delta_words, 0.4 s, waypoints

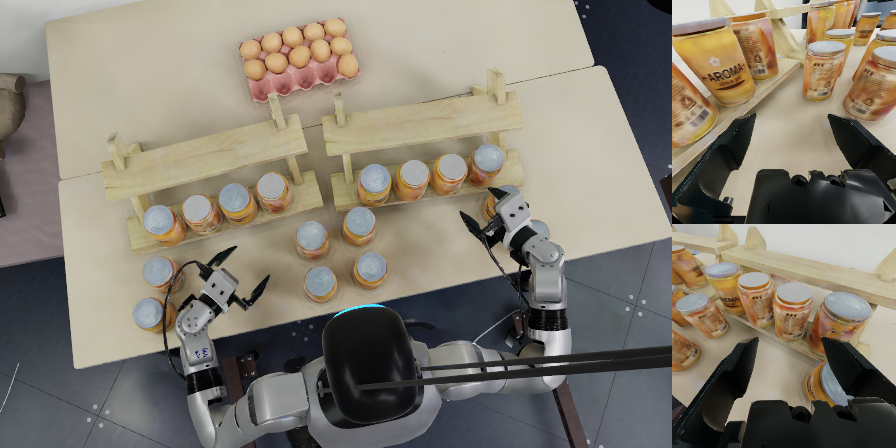R 269 1143 324, -58 41 71, 77 0 63, 69. L -168 1212 220, 60 29 74, 76 10 -65, 82. Camera 1270, 0 97 24, 100 0 0

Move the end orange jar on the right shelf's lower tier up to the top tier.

R right 54 up 17 away 47 tipnear 1 cw 4 close 1
